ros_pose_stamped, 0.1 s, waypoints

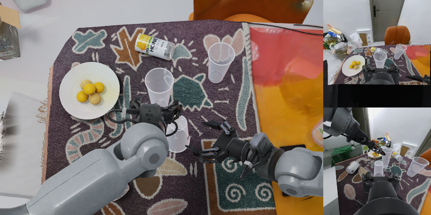R 469 -97 136, 53 62 -57, 76 -64 0, 81. L 568 -3 174, 73 -13 -68, -18 -98 1, 89. Camera 114 26 1143, 40 -4 -91, -9 -100 0
right_pose: {position: {x: 0.4689, y: -0.0974, z: 0.1365}, orientation: {x: -0.804, y: -0.375, z: -0.419, w: 0.193}}
right_gripper: {position: 0.0807}
left_pose: {position: {x: 0.5678, y: -0.0033, z: 0.1741}, orientation: {x: 0.912, y: -0.079, z: 0.401, w: 0.039}}
left_gripper: {position: 0.0888}

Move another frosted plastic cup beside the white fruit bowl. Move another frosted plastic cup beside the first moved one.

right_pose: {position: {x: 0.4677, y: -0.0965, z: 0.1361}, orientation: {x: -0.804, y: -0.374, z: -0.419, w: 0.195}}
right_gripper: {position: 0.0798}
left_pose: {position: {x: 0.5687, y: -0.0029, z: 0.1741}, orientation: {x: 0.911, y: -0.082, z: 0.403, w: 0.037}}
left_gripper: {position: 0.0894}
